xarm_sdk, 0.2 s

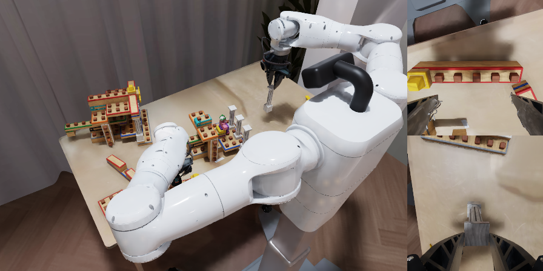R 445 -296 203, -1 1 -100, 100 -7 -1, 28. L 347 270 111, 25 -7 -96, 28 96 0, 86. Camera -238 542 957, 57 -40 -71, -58 -82 0
right.set_servo_cartesian([445.0, -296.0, 202.7, -179.6, -0.3, 86.2])
right.set_gripper_position(267)
left.set_servo_cartesian([347.1, 270.2, 110.7, 179.8, 15.2, 163.9])
left.set_gripper_position(831)

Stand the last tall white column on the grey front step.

right.set_servo_cartesian([462.1, -267.9, 208.0, -180.0, 0.0, 84.7])
right.set_gripper_position(0)
left.set_servo_cartesian([347.2, 270.3, 110.7, 179.7, 15.2, 163.9])
left.set_gripper_position(837)
